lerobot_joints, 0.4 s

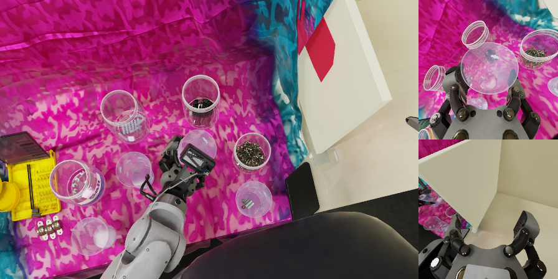R joints -96 -70 148 -118 -13 -48 74, 354 -440 347, 88 39 -28, 40 -92 -2, 121. L joints 83 -62 -46 -115 95 5 -33, 402 29 167, 78 -45 -43, -61 -68 -40, 86. Camera 195 36 1046, 25 -6 -97, -23 -97 0
{"right_j1.pos": -96.0, "right_j2.pos": -69.9, "right_j3.pos": 147.8, "right_j4.pos": -118.1, "right_j5.pos": -12.7, "right_j6.pos": -47.9, "right_j7.pos": 73.7, "right_grip.pos": 100, "left_j1.pos": 83.1, "left_j2.pos": -62.3, "left_j3.pos": -46.2, "left_j4.pos": -115.1, "left_j5.pos": 95.5, "left_j6.pos": 5.0, "left_j7.pos": -32.7, "left_grip.pos": 71}

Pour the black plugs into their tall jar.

{"right_j1.pos": -96.0, "right_j2.pos": -69.9, "right_j3.pos": 147.8, "right_j4.pos": -118.1, "right_j5.pos": -12.7, "right_j6.pos": -47.9, "right_j7.pos": 73.7, "right_grip.pos": 100, "left_j1.pos": 93.3, "left_j2.pos": -60.1, "left_j3.pos": -52.1, "left_j4.pos": -109.6, "left_j5.pos": 76.5, "left_j6.pos": 2.3, "left_j7.pos": -13.9, "left_grip.pos": 62}
